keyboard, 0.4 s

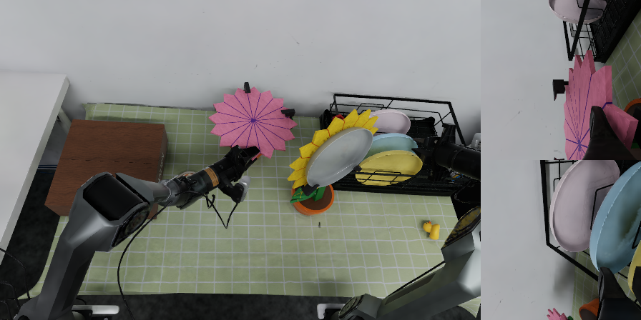R 519 654 417, -20 66 72, -1 74 -68, 18. L 91 725 407, 78 15 61, -10 99 -12, 25. Camera 893, 7 88 47, 100 -8 0

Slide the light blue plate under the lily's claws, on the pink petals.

L> a25 f1 s23 k1
